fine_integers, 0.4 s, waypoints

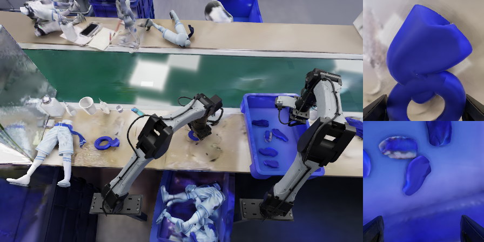R 368 -435 152, -2 1 -100, 96 -29 -2, 70. L 331 -25 35, -4 3 -100, -81 -58 1, 67. Camera -107 48 922, 50 1 -87, 3 -100 1
36838,-43547,15230,-25040,-18654,149,7015,33112,-2529,3519,-27821,14282,746,6732

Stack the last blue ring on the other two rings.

36841,-43553,15249,-25047,-18661,142,7036,33053,-675,9166,-27868,14400,257,2659
